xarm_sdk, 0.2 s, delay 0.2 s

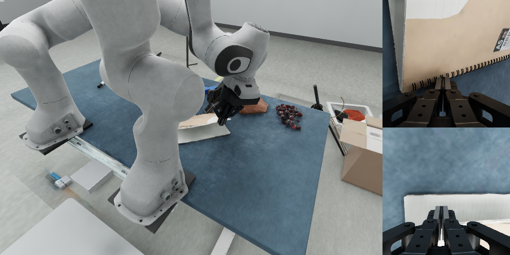R 282 -311 80, -6 18 -98, -78 61 16, 1. L 396 -198 22, -52 40 -75, -51 56 65, 1. Camera -287 -534 545, 65 41 -64, 53 -85 1
right.set_servo_cartesian([282.5, -311.4, 80.4, 170.8, 5.8, -129.0])
right.set_gripper_position(15)
left.set_servo_cartesian([396.1, -198.2, 21.6, 139.1, -5.1, -133.5])
left.set_gripper_position(13)

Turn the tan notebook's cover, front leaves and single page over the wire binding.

right.set_servo_cartesian([314.5, -266.3, 145.8, 171.7, 5.8, -129.0])
right.set_gripper_position(0)
left.set_servo_cartesian([387.3, -207.7, 16.7, 139.7, -6.2, -132.6])
left.set_gripper_position(3)
